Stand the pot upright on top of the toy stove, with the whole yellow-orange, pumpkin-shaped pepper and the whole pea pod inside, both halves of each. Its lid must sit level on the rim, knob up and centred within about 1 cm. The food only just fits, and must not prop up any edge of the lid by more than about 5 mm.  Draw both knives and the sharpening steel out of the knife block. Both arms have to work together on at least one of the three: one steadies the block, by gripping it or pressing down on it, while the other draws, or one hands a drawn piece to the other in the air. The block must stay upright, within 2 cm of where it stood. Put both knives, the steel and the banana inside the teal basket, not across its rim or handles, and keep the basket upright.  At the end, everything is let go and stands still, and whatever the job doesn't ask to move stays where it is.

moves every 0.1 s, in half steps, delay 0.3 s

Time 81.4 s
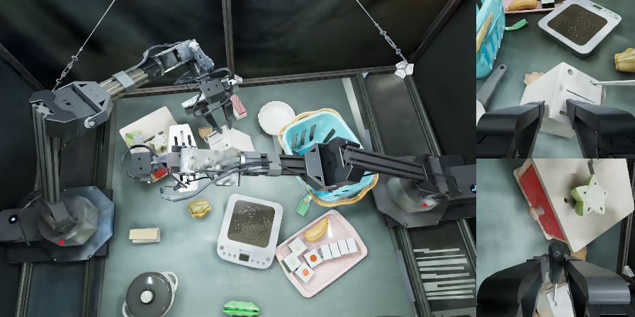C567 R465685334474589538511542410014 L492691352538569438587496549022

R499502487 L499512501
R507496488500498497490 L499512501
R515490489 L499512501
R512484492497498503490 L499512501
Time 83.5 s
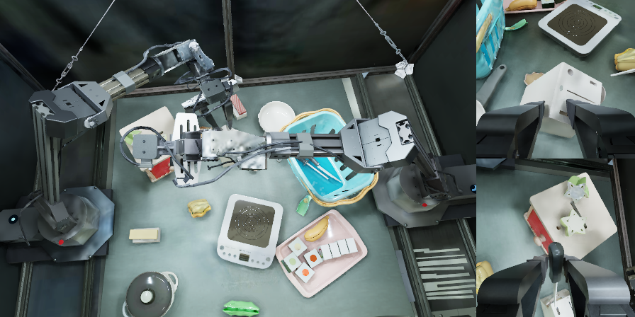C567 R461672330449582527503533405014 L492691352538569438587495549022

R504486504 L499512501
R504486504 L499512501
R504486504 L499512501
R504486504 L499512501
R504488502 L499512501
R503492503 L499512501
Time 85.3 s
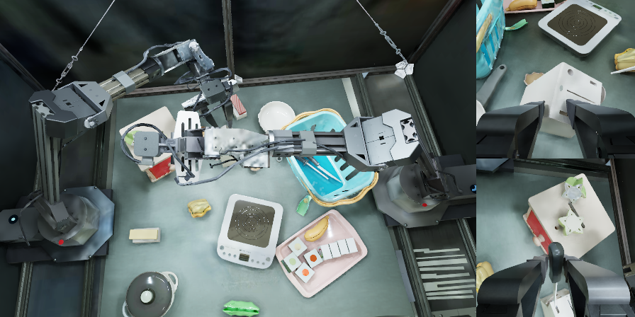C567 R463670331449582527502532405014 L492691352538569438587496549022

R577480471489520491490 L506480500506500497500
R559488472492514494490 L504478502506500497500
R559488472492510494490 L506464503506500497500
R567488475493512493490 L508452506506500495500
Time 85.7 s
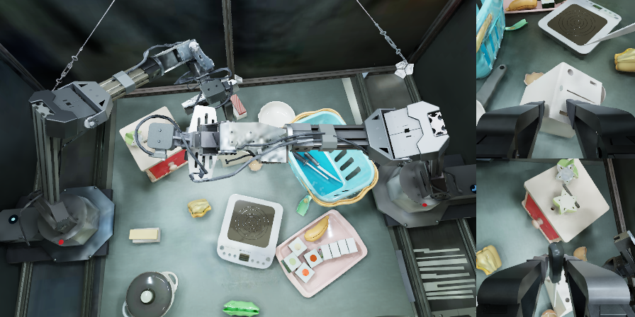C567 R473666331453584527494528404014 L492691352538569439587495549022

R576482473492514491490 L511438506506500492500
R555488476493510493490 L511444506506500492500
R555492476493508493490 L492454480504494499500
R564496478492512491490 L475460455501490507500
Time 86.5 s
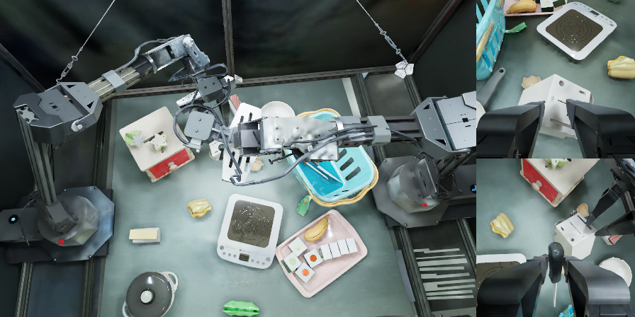C567 R498657325463589526475517405014 L488683346537572441585499552022

R581512496489518488490 L475492430510478510500
R560514496493512490490 L485492446508484506500
R555526506493512490490 L482496446508484506524
R560540515492516488490 L475500438507482510524
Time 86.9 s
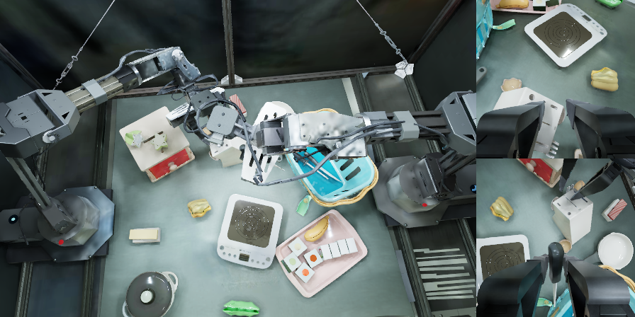C567 R510655324468592524466513407014 L484683336536577447580504560022

R569546524489520488490 L473500427508480512514
R547540519492514488490 L482498443507488507500
R543546523492512488490 L481500444507488507500
R546560528492512488490 L475504441507482510500
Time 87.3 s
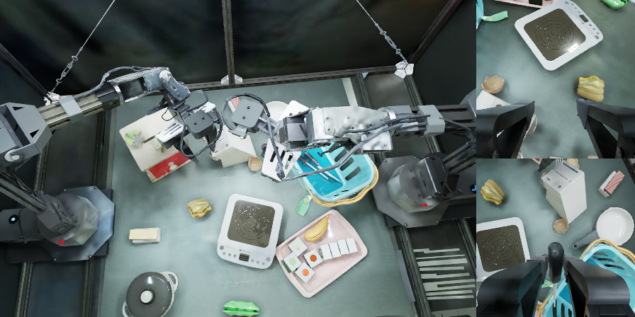C567 R520657325473594522459510409014 L480683327536581454573506568044

R551566534492516488490 L473506430507480510500
R536552527493512490490 L482504446505488509500
R536554527493512490490 L481506447505488509500
R541562530492512488490 L474512443505484511500
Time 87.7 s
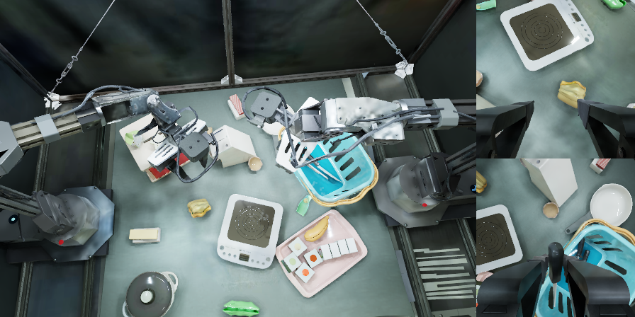C567 R529663330478596519451506413014 L475684316535585461566508575045

R548568537489516488490 L473512430507482513500
R537554528492512488490 L481508447505488509500
R539554527492510488490 L481510447505488509500
R544562527491510487490 L475514444507482510500
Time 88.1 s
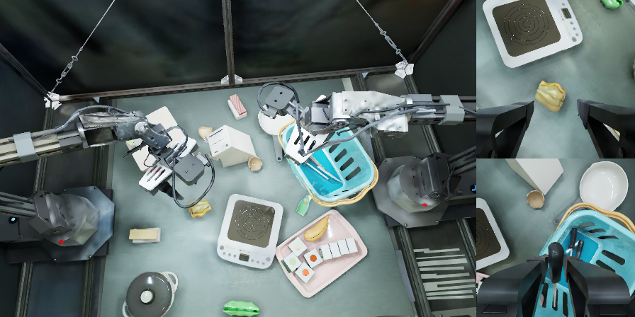C567 R537670336482597517444504417014 L470685306532589467558509581045

R551568537491514487490 L473514430508482512500
R537554528492510488490 L481510447505490509500
R537554525492510488490 L480510450507490510500
R543562528489510488490 L478512447507482513500
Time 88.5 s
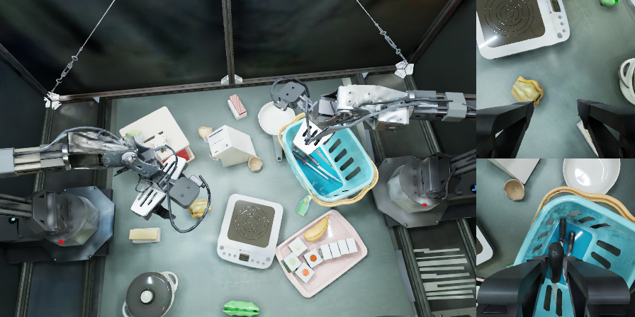C567 R544677341486598513436502423014 L466687295529592474548510587045

R551570534488514487490 L473514430508482514500
R539554527489510488490 L481510447505490509500
R526564514489510488490 L482512448507490510500
R518580508488510487490 L482512443508482512500
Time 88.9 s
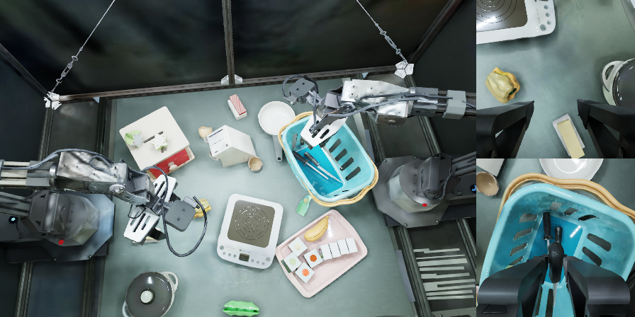C567 R553686348491599509429500430014 L460689283523595481537510593045

R517598506485514484490 L476516427509482516500
R514576503489510485490 L483512447508492512500
R519566494491504484490 L485512451508490512500
R524564488489500480490 L485510443508484512500
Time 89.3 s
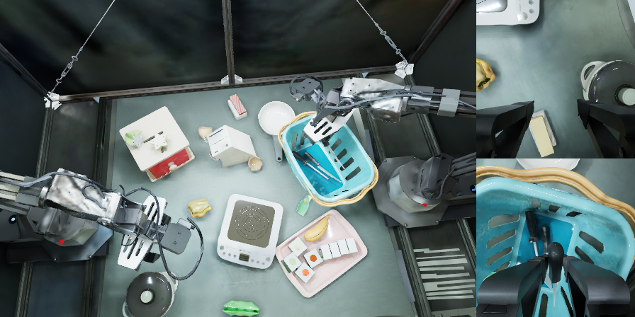C567 R557695351494600505424499436014 L455691272518597486526509596045

R527568485488500478490 L480510426509484513500
R522554488491502481490 L489504444505490509500
R516552491492502486490 L489506444507490510500
R509554492493502490490 L486510439508484512500
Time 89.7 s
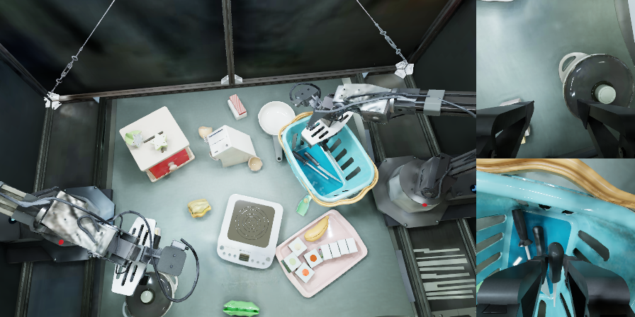C567 R559703351500600502422501438014 L450693262511599492517506598045

R507558493493502493490 L480512426509484513500
R497546500497502497490 L486528444509486513500
R489534505500502503490 L494542467509484513500
R493526501 L505528485505488506500
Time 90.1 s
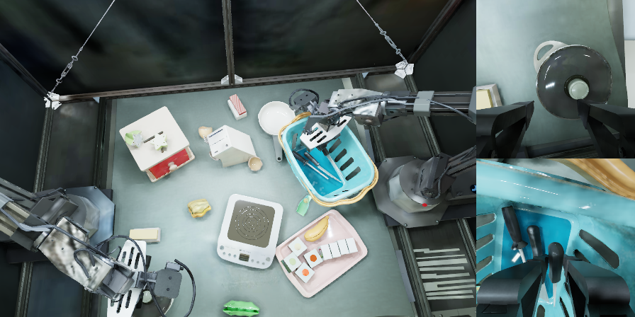C567 R560709350501600500421501439014 L445695252504600497507503600045

R503524497497498494490 L513506488
R509522495495498491516 L515492489
R510524493495500491516 L515488489
R510524493495500491513 L513492491
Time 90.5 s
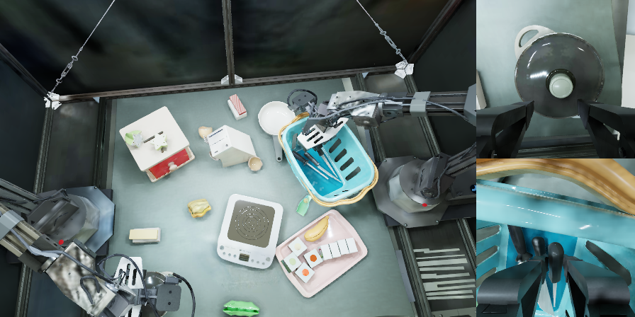C567 R557710352496600502420498440014 L444700249498600501500499600045

R510522493495498491500 L512496492
R496498501499498499500 L510498493
R480472508503498506500 L510498493
R478468509504498507500 L510498493
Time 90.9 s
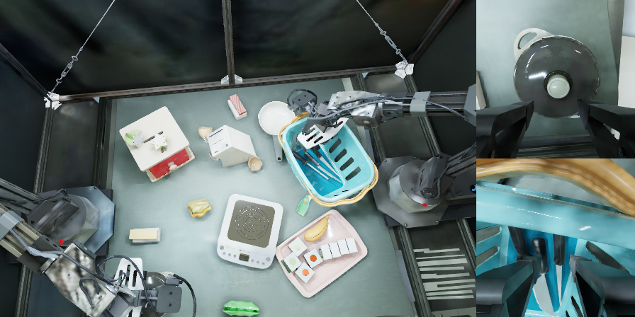C567 R557710352496600502420498440029 L444698248498600501500499600045

R494456500500488497500 L510498493
R515446489496478484500 L510498493
R520442487495474480500 L510498493
R511438495498470483500 L507500496
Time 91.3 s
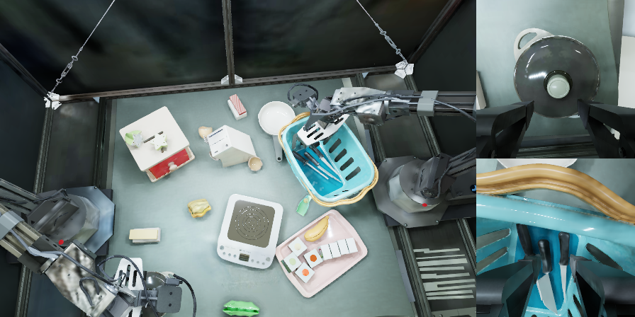C567 R555704353492600504421496439029 L444698248498600501500499600045

R503432506500466489500 L506500497
R498440510500470492500
R496440507502466490500
R494438503502460490500
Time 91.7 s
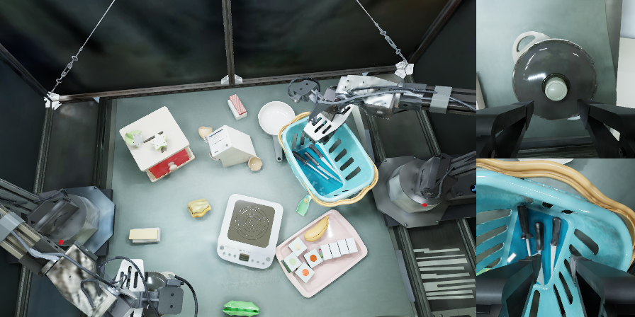C567 R558691352499600503432502427029 L445698248499600501500499600045

R494458470502458490515
R495484439500460489515
R494502438499466490508
R495510433499468490500
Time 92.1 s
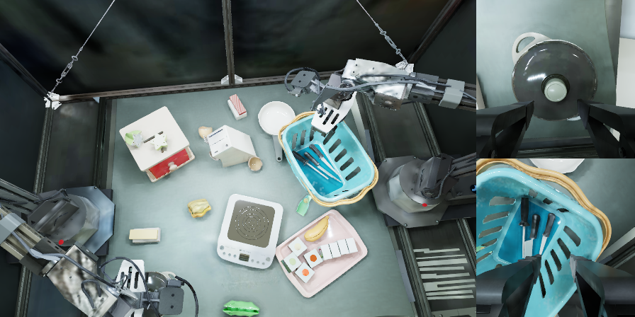C567 R559679352501600505447505415035 L445698248499600501500499600045

R500516426500468489500
R500518426500468489500
R500518424502468487500
R500516421502468487500
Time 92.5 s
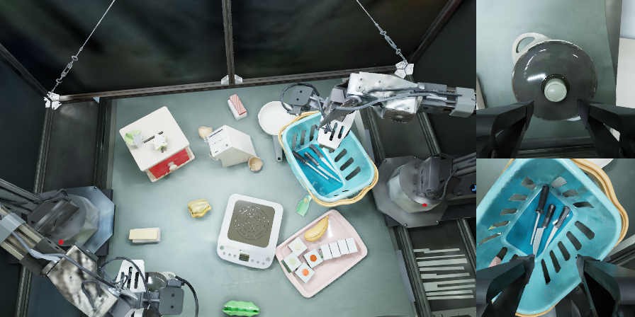C567 R557677341501600507465507407043 L445698248499600501500499600045

R500516426502470487500
R498516425502468487500
R496518422503468486500
R495518425503470486500
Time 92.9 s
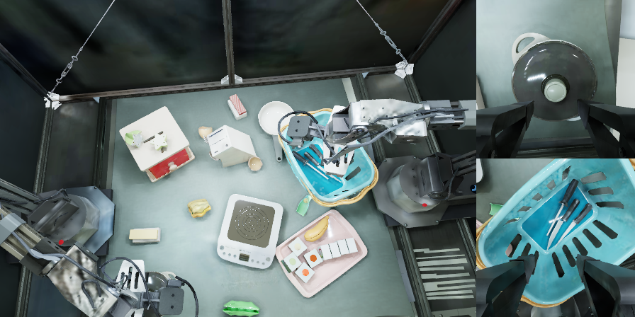C567 R557678327501600509482509402043 L445698247499600501500499600045

R494516423503470486500
R491512420505468487500
R493512425503470489500
R491520423503466489500
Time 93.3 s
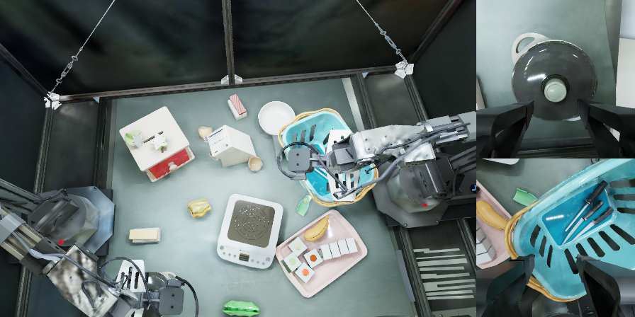C567 R557678315503599511499511401043 L446698247499600501500499600045

R491526420506464489500
R491526437506470489500
R495544445506466489500
R494564453506464489500
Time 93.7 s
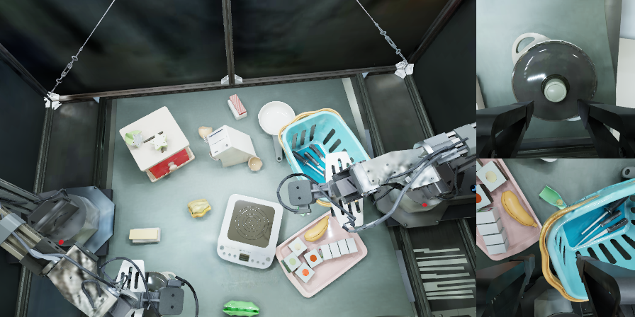C567 R556679302504599513518512402043 L446698247499600501500499600045

R498556463506470489500
R504570475507470488500
R503586483507468488500
R503586486507470488500
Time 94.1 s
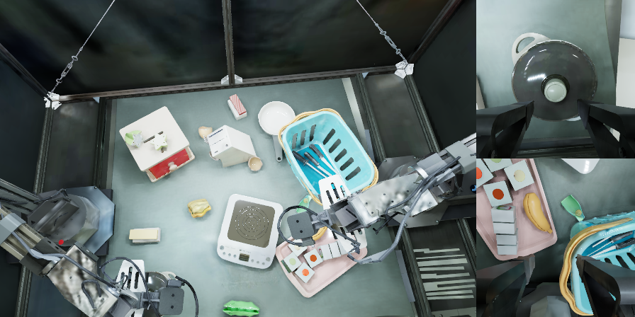C567 R555684294503599514533512406043 L446698247499600501500499600045

R505588487507470488500
R506586492507470488500
R509582495507472488500
R510564496507478488500
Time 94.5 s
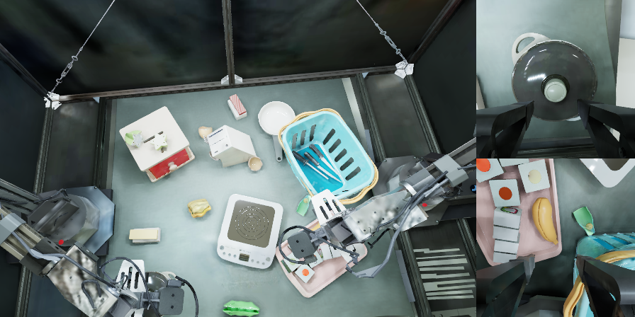C567 R554695291503599516549513414043 L446698247499600501500499600045

R511556500506482489500
R511552503506484489500
R511550503507484490500
R513544505507486490500
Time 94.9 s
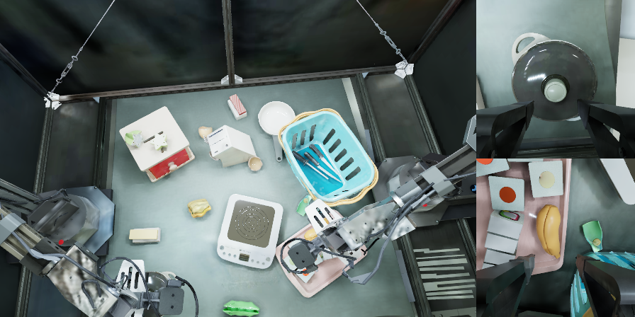C567 R554704291502598518559513421043 L446698247499600501500499600045

R510530502506490492500
R508518500505494490500
R507514499504494493500
R504508499504496493500
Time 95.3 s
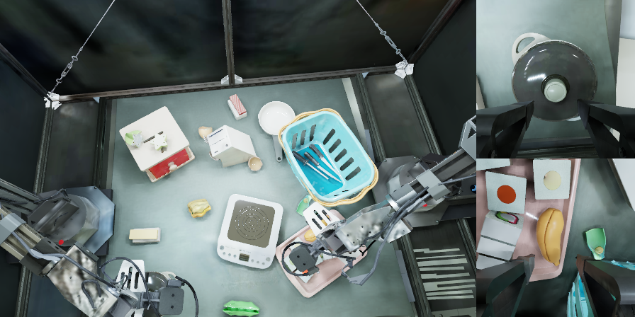C567 R554708291501598519563514424043 L446698247499600501500499600045

R500504497504496493500
R499502496504496493500
R500504494503496494500
R500508494503496494500
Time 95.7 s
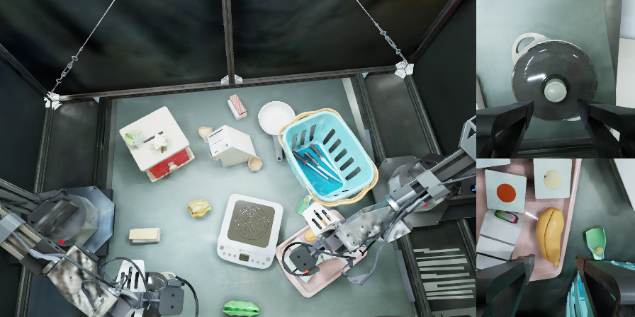C567 R554707291502598519564514424043 L446698248499600501500499600045

R500510494503496494500
R500510494503496494500
R502510496503496494500
R502512496503496494500
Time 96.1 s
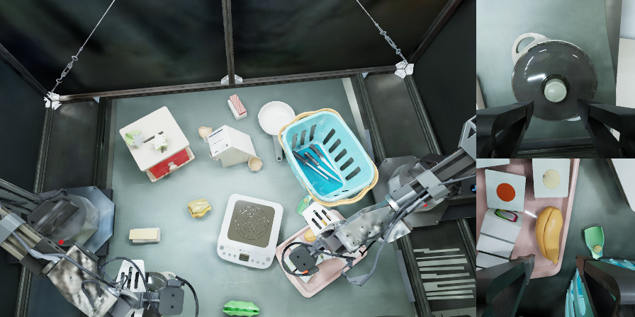C567 R554706291502598520564514424043 L446698248499600501500499600045

R502512496503496494500
R502512496503496494500
R502512496503496494500
R502512496503496494500
R502510496502496496500
R502506496
R501504499
R501504499
R501504499
R501504499
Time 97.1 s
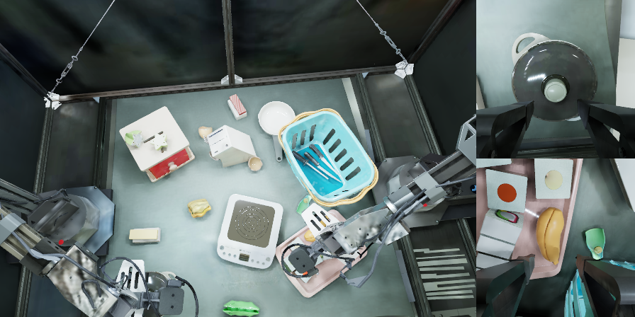C567 R554707291503598521565513425043 L446698248499600501500499600045

R501504499
R501504499
R501504499
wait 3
R507514507502500496500
R512526513503500492500
R512538516502502490500 L494516505503500503500
R511544517500502492500 L488532511507500507500
R506546519497502494500 L490544512505500506500
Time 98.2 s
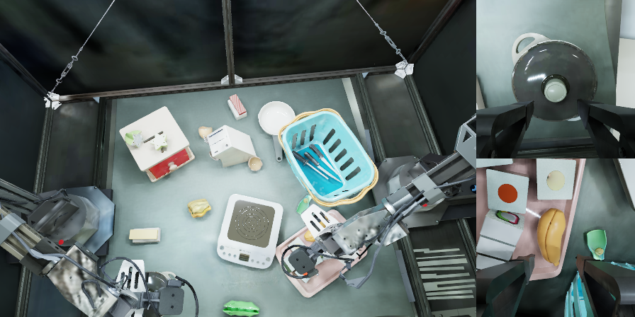C567 R554709291504598521566513426043 L446698248499600501500499600045

R506546519496502496500 L494550511504500504500
R500534511494502497500 L504536504500500497500
R494520505493502501500 L510520499497500494500
R498510504 L506510500
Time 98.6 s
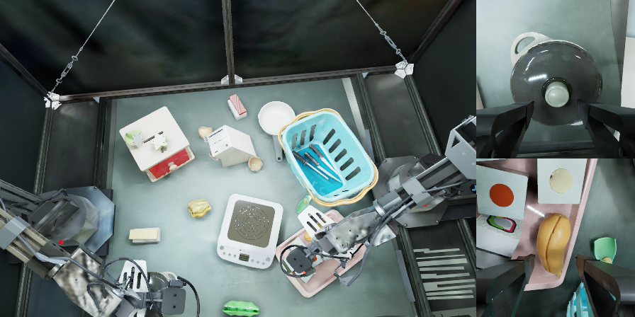C567 R555715292507598520567510426043 L445702248498600502500498600045

R504506507 L498510504
R508506509500504497468 L494510508503498503468
R508504512500502497468 L494510508503498503468
R508504512501502499479 L494508508503498503480
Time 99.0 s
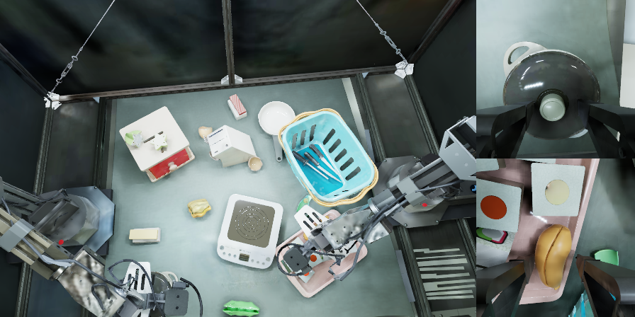C567 R553718291505599516567508426043 L448705247501600501501499600045

R508504512501502499481 L494508508501500501488
R508504512501504499481 L494508508501500501488
R508504512501504499481 L494508508503500503488
R489476497497502506490 L507480499496498496490
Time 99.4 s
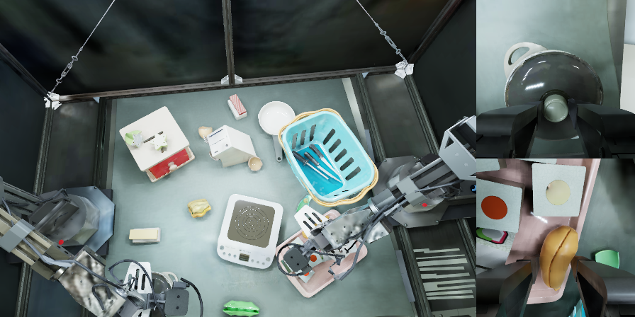C567 R553718291505599515567508426031 L448705247502600501501499600025

R469448485492502515490 L519452488490498490490
R467422479493502512490 L523430504493498490490
R474410478494502508490 L519422523496496496490
R495412489499504501490 L524446555501498501490
R511416495499504499490 L529468572503498503490
R518418499499506496490 L531482580504498504490
R514438500497504497490 L525488562
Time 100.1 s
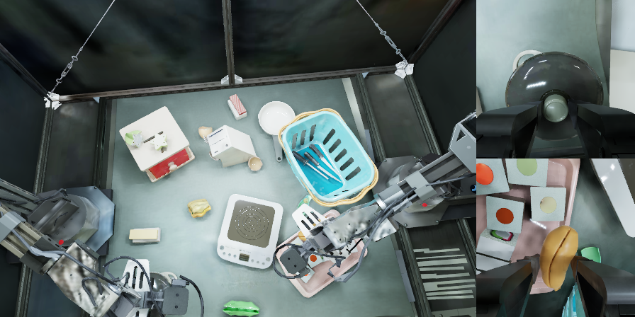C567 R548705288501599513565509425031 L451694249504600499501501600025

R507432499494506503490 L529492560501498501490
R503420497491508505490 L536496562
R501408499490508507490 L541500571501498501490
R500430500493508507490 L531504553
